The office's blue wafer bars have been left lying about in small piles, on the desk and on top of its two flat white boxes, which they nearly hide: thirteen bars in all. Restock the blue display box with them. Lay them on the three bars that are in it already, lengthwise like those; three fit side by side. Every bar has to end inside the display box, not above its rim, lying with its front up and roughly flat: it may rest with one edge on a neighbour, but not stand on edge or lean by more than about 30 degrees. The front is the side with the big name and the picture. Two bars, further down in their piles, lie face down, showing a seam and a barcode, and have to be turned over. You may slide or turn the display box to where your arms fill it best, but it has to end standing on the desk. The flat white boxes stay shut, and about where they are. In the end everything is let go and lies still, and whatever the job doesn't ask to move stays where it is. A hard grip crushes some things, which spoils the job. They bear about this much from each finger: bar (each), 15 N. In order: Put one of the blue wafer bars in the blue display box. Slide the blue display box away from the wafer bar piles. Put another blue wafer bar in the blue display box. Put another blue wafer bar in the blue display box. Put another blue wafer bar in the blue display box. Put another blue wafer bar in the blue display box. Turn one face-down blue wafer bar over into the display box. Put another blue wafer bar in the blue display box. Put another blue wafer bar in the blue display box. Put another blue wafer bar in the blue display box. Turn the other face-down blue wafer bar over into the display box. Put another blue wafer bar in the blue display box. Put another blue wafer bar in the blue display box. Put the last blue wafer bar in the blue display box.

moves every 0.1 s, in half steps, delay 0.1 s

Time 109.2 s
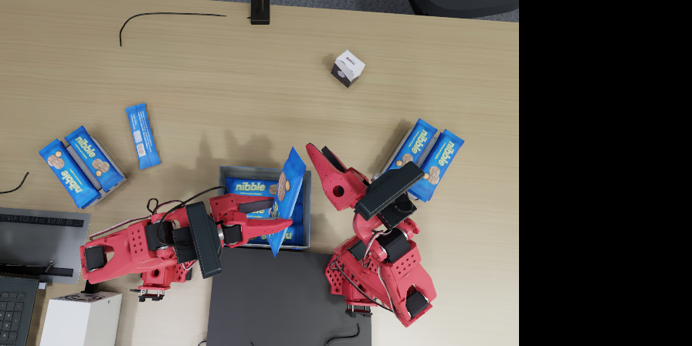C575 R521609290446515583444420478050 L510611267595517526470557577036

R538522538485524471500 L503526514517500532500
R540522538483522472500 L501526512517502532500
R544522538483520472500 L499526512515504533500
R546524534481520472500 L499526510515504533500
R547526531479518472500 L499524510515506531500
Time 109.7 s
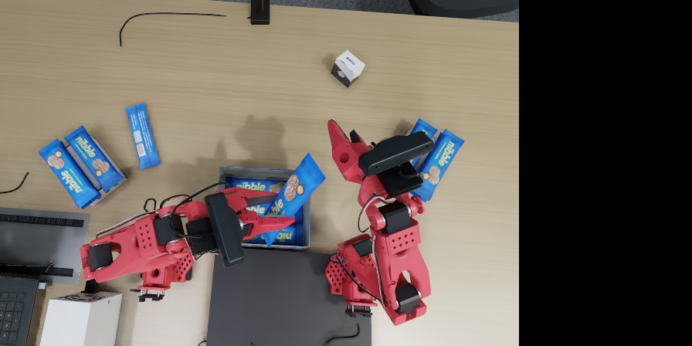C575 R532614300471537588423436502050 L511618269588539527459532586036

R553526529477518472500 L497526512513506533500
R557530526475516474500 L493526513513508533500
R561530524474516477500 L493524509511508531500
R562532520472516479500 L493524509511510531500
R537518510485508487500 L495516507506506519500
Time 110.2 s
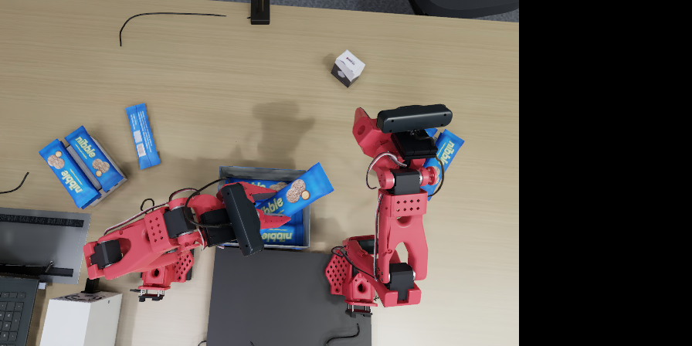C575 R546621308496559580413458526050 L510624271576560526462508592036

R539520506483508488500 L493514507504504518500
R555528507472510485500 L491520507507510527500
R543524504479508490500 L493516507506506519500
R542522500481508492500 L493512507504506518500
R558532498473510491500 L489518507505510526500
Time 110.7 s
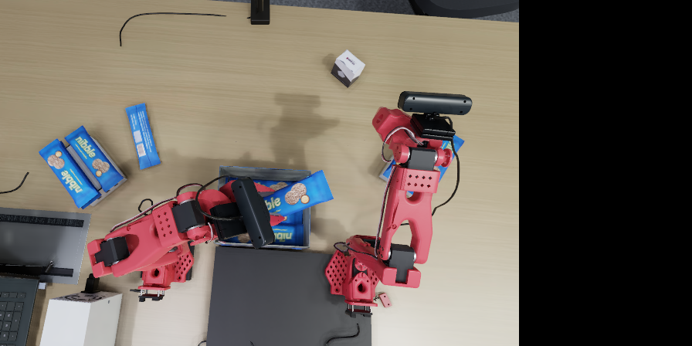C575 R557627310509572569412473539050 L508628272566571525469496595036

R548528497475506492500 L491514507504508520500
R545526491477506494500 L490514505504508520500
R555532488473508495500 L488516505502512524500
R551532489476506498500 L490514505502510520500
R547532483476506498500 L488512505502510518500
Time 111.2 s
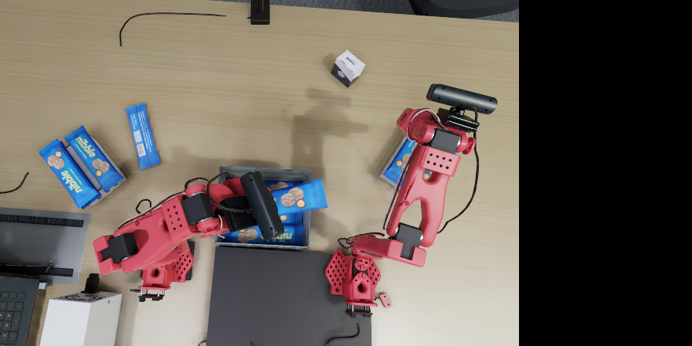C575 R571635309517584551414488549050 L506632272553582522482486597036

R552538479474506501500 L486514505500510522500
R552540477474506503500 L488514505500510522500
R546538475478504504500 L488512503500512520500
R540538476480504504500 L488512503500510518500
R532536479482504506500 L490508503499506514500
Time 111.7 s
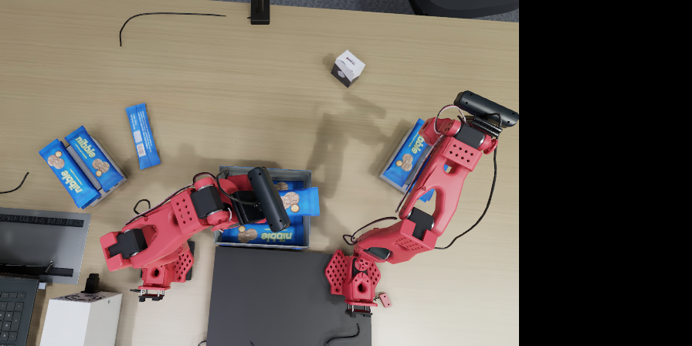C575 R584644304519593532416498555050 L504635273540590518496482598036

R524530483486502503500 L490508503499506512500
R517522486490500503500 L492506503499504508500
R511518489492500503500 L494504503499502506500
R509520487492500503500 L494504503499502506500
R507520487492500505500 L494506503499502506500
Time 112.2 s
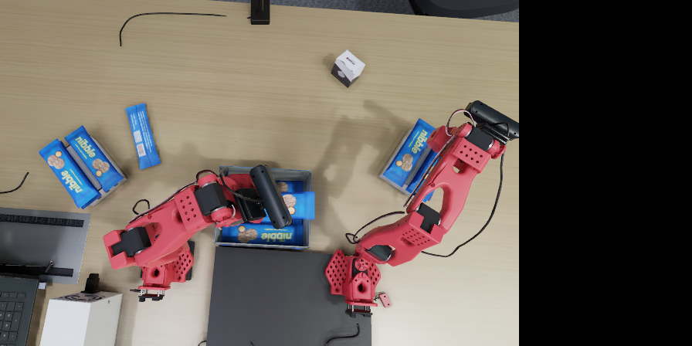C575 R589650301516596523417501556050 L502636273535592516503482598036

R507518489494502505500 L494504503499500506500
R505518489492500505500 L494504503499500506500
R505518489492500505500 L496504502499502506500
R505516489494500503500 L494504503499502506500
R503512492 L494504503
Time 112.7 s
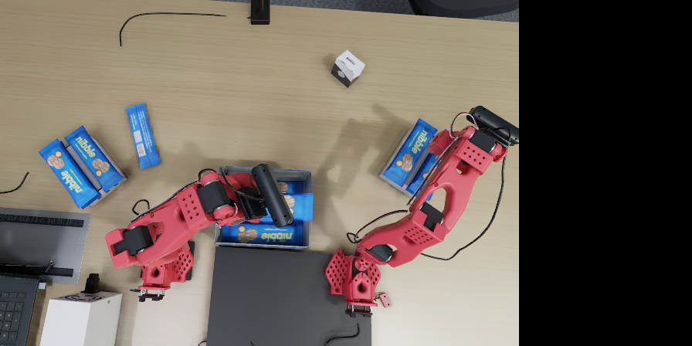C575 R590653299515597519418501557050 L502636273532594515507482598036

R501510494 L496502502
R500506496
R500504498 L496502502
R500506496 L496502502
R500504496
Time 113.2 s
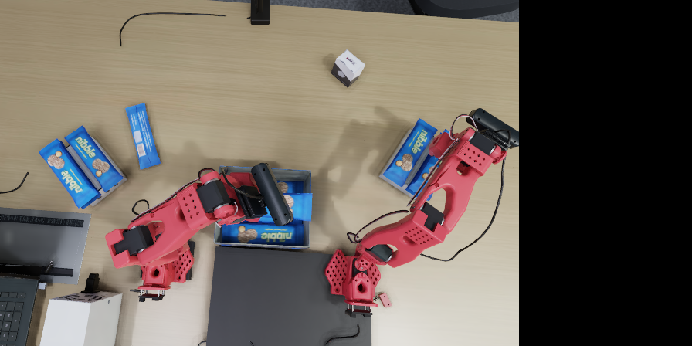C575 R591654299514597518418501557050 L501636273531594515507482598036

R500504498
hold
hold
R502508500 L498526500495498509500
R502518500 L496550500491494515500
R500524498 L496568498491496515500
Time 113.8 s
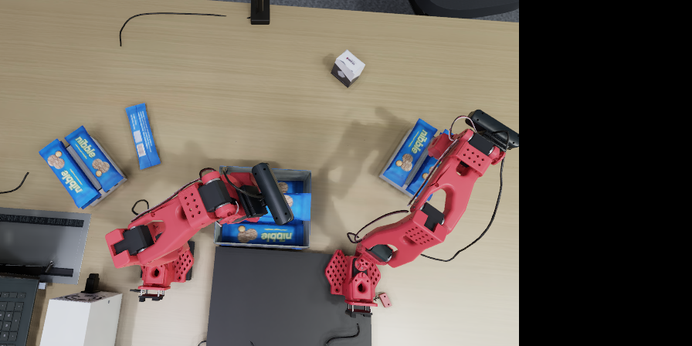C575 R591655299514597518418501557050 L501639273528595513507484599036

R498526498 L498570498495498511500
R498518498 L496550496497498506500
R498516496 L498536496
R498516498 L500536498
R500510498498500502494 L498528496
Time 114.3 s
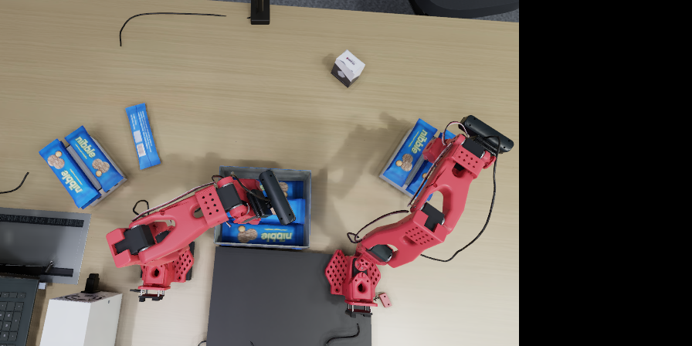C575 R591660298514597518418501557050 L501653273521597511507488599036

R504502498498500500494 L500520496
R506498497500500500488 L500512498498500502514
R506498497500502500488 L500506498498500502508
R504498500500500500488 L500498500500500500505
R502498500500500500488 L500494502
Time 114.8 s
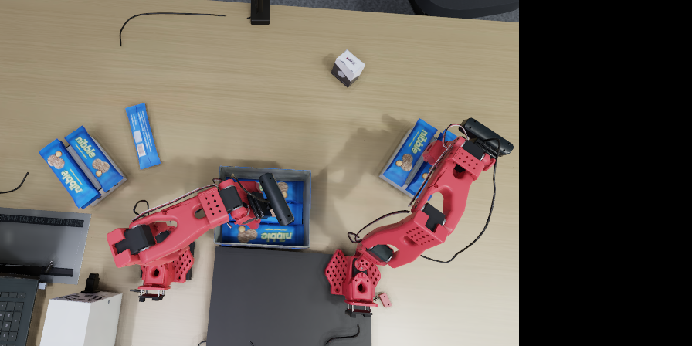C575 R592661298514597518418502557037 L501656273521597511507488599044

R500500500500500500488 L502468502
R500500500500500500494 L502444502502500498500
R500500500500500500494 L503430508505496489500
R500500500500500500494 L497430512507494487500
R500500500500500500504 L495430513509494485500
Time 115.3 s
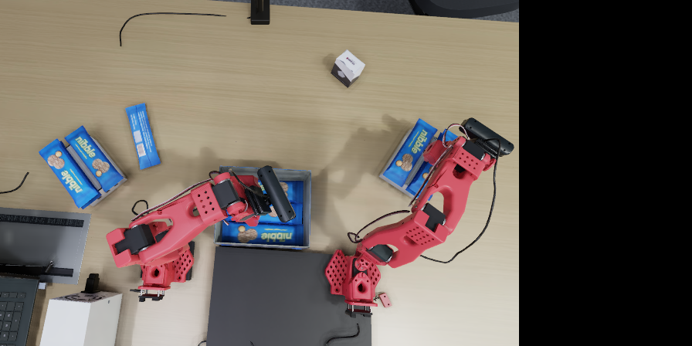C575 R592661298514597518418502557035 L500646274522597511505487599044

R496474504 L483456530507480489500
R493446507500496500500 L469480549503468494500
R478438516504484496500 L461494548500466500500
R462444524504474496500 L462500540500468500500
R464456522504476496500 L473502529500478500500
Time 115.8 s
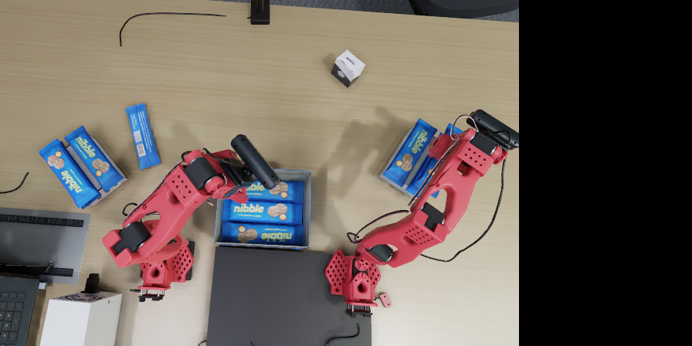C575 R589653299513598517415502552035 L493638284523595520482484597044

R460474518502474496500 L467500529500474500500
R443486518498464498500 L455500537500466500500
R436486519498460498500 L449500537500462500500
R439488514500462498500 L447502533498462500500
R439488510500462496500 L447502533500460498500
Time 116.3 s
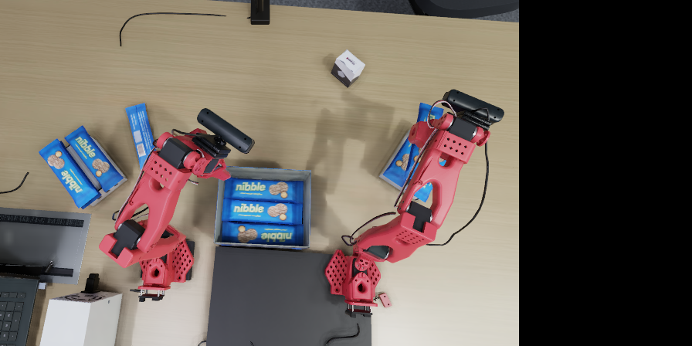C575 R577646304511597522403505525035 L482637294517595527454484587044

R439488508500462496500 L449500535502460498500
R440488504500462496500 L449500533500462498500
R440490500500462498500 L449502531500462498500
R439490498500462496500 L449504529500460498500
R439490494500462496500 L447504530500460498500
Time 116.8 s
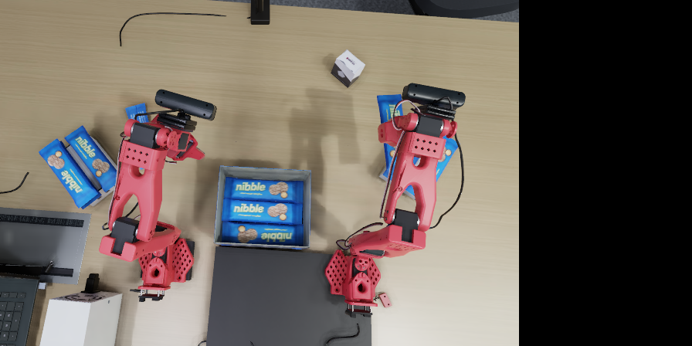C575 R561643306505596527401508491035 L468638302508595530428485567044

R443490490500462496500 L445504528500460498505
R442492488500462496500 L444504524500462498505
R444492486500462496500 L442504520502462498500
R446492481500462496500 L440506518500460496500
R448492479502462498500 L437506512500460496500
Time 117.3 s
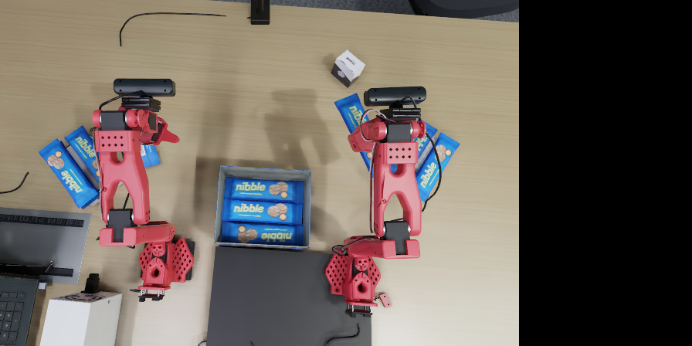C575 R546640304499596529410511458035 L452640308499596529409487539048

R447494477502462498500 L437506508500460498500
R445496477500462498500 L436508504500462498500
R447496475500462498500 L436508500500462498500
R447496473500462498500 L433508497500460498500
R447496471500462498500 L433510493500460498500
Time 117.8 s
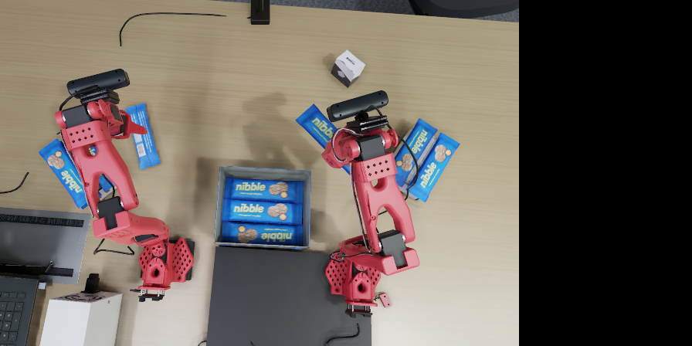C575 R532638298491595529429515431035 L435642309491596525401489506048

R447498469500462498500 L434510487502462498500
R446498467500462498500 L434508485502462498500
R470500479500476498500 L463506492500476498500
R470498479500478500500 L464506486500476498500
R451498469500468500500 L445510477500466498500
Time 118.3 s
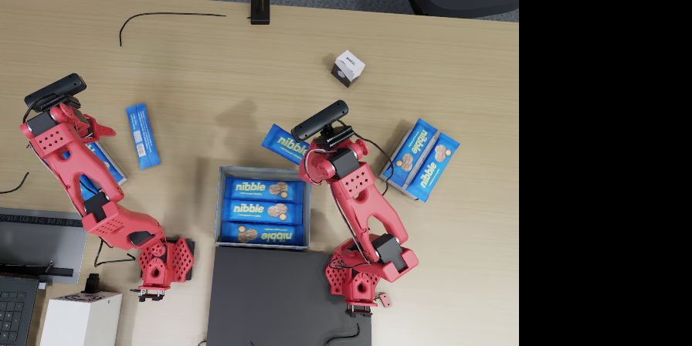C575 R520638292484595526453516413035 L420644305486596522403491477048

R464498478500476500500 L460508484500476498500
R470500477500478500500 L466512483500478498500
R456500466500470500500 L455518472500470498500
R465500471500476500500 L461516476500474498500
R474498477500482500500 L474518481500480498500
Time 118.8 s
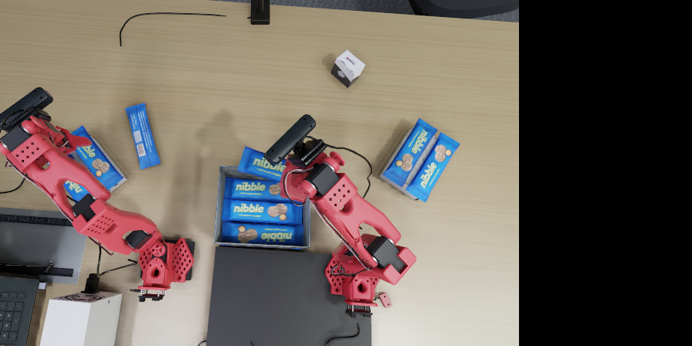C575 R511638284480596521474516405035 L408647299483597518411492455048

R473498475500480500500 L474522479500480498500
R475498474500480500500 L476522478498480496500
R480498480500484500500 L482518484498484496500
R484498485500488500500 L487512487500488498500
R489500487500492500500 L491512491500490498500
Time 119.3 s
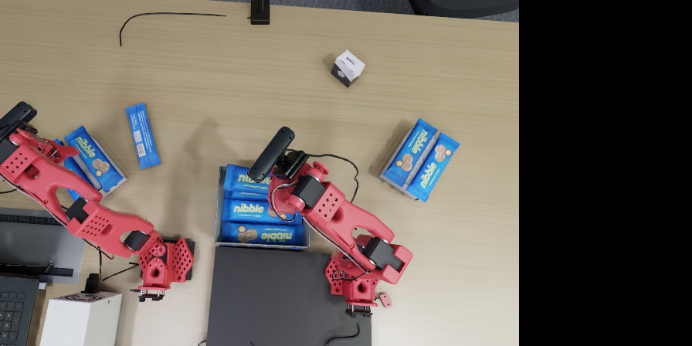C575 R505638279477596518488516402035 L402650294481597516418493443048

R491498487500492502500 L493514491500490498500
R491498487500492500500 L493514491500490498500
R491500487500492500500 L493510491500492498500
R491498489500492500500 L493510491500492498500
R491498489500492500500 L493512491500492498500
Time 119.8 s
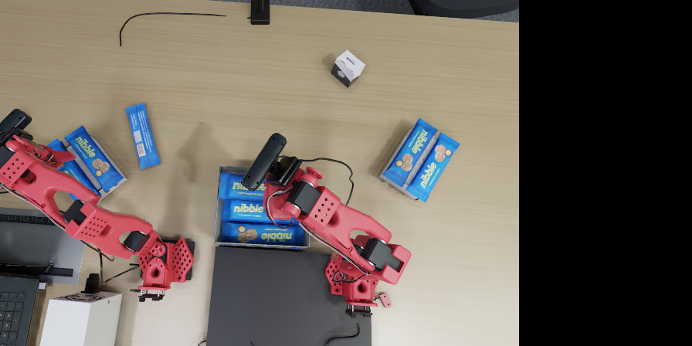C575 R503638276476596517494516401035 L400652292480597515422493438048

R493498493 L497510494500494498500
R497500494 L500508498
L502504500
hold
L502504500
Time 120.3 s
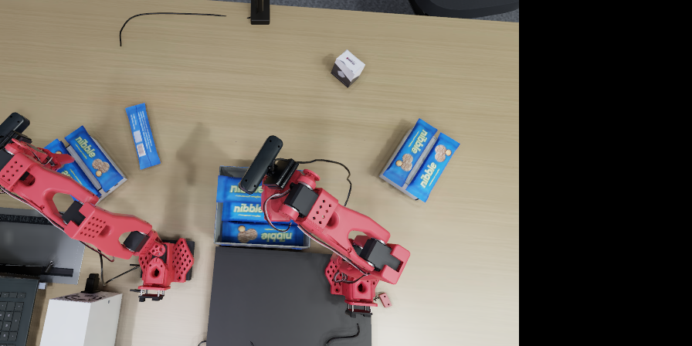C575 R503638276475596516496516401035 L399653291480597514423493437048

L502504500
hold
hold
hold
R505522506497502494500 L500510500
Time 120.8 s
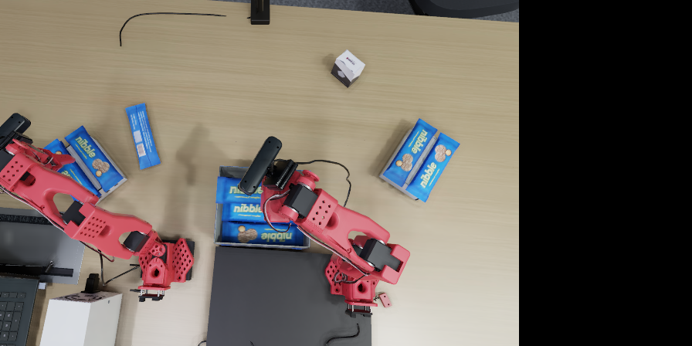C575 R502638275475596516497516401035 L399654291481597514424494436048

R507546511495504488500 L498518502
R506564516495504488500 L500520502
R504570518495502490500 L502524500
R505546512497502492500 L504518500
R505530506 L504514498
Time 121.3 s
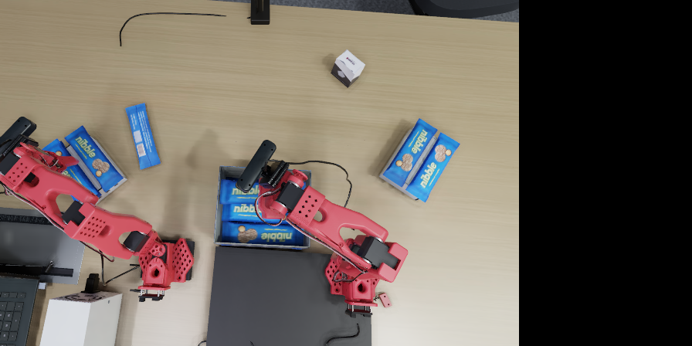C575 R503650277483598512498512401035 L399658291481597514424494435048

R501528508 L502514500
R503526506 L502506504500500500494
R504520504 L505498510502502500494
R502510502500502500514 L505496510502502502488
R500504502500502502507 L505498508502502502488
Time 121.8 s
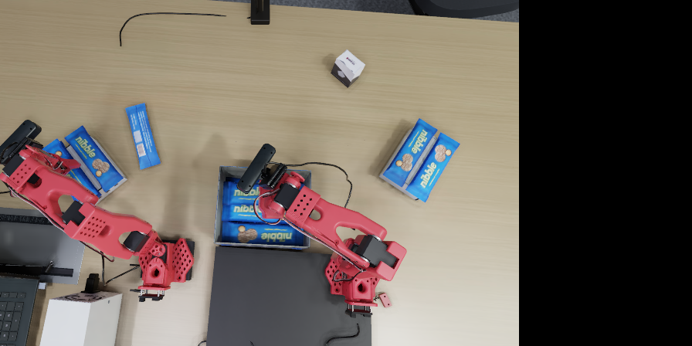C575 R503656278483598512498512401037 L399660291481597513425494435042

R498496502 L505498506500502500488
R498492500502502504500 L502498504500502500488
R496468500 L502498504500502500494
R498444502502502504500 L502498504500502502494
R503430506507506509500 L502498504500502500494
